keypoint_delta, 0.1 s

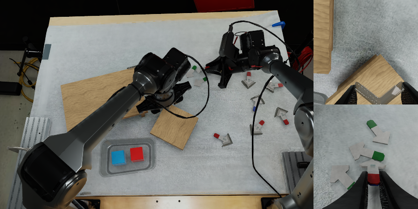R 162 796 434, -71 67 22, 28 -1 96, 12. L 11 730 280, 8 99 9, 90 -11 42, 44. Camera 837, -2 93 36, 100 2 0

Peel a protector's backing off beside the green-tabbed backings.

R500500500504500512497500489 L495496493450507480534496509
